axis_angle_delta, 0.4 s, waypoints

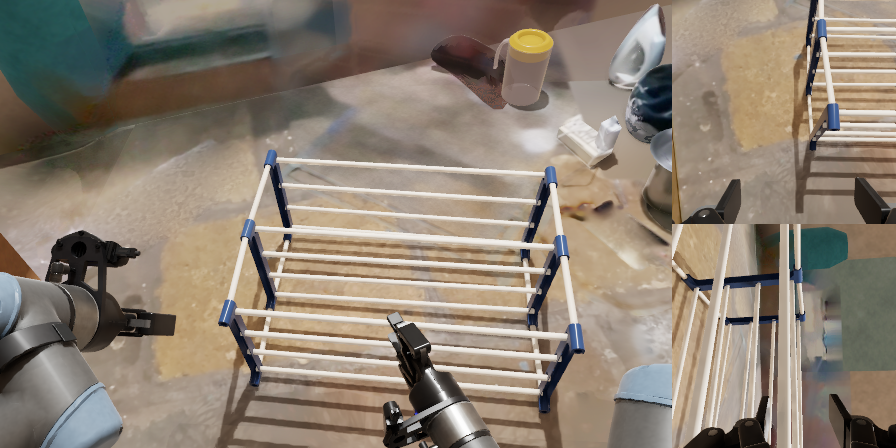R 460 -1 276, 89 45 -7, 8 1 100, 50. L 375 359 422, 49 0 -87, -3 -100 -2, 88. Camera 7 -4 1057, 65 11 -75, 7 -99 -8

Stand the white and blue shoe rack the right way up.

right position: -0.8 -0.4 8.2; rotation: -0.08 0.93 -0.36 6.3; gripper: 5.0
